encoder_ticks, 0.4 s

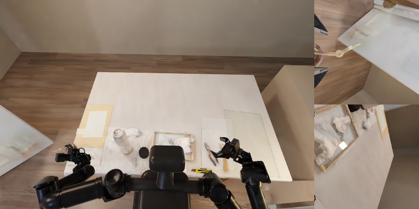R joints 57 -39 -56 -142 -45 28 52, 286 -315 219, 57 71 -42, 78 -63 -1, 107. L joints 104 70 49 -125 118 -70 46, 227 685 131, 35 83 -43, 88 -14 45, 53. Camera -113 18 1270, 55 4 -83, 5 -100 -1
2698,1610,1411,431,1532,2362,2641,107,3233,2849,2601,622,3396,1256,2572,53

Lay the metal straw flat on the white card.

2698,1610,1411,431,1532,2362,2641,107,3186,2880,2575,692,3475,1277,2502,40
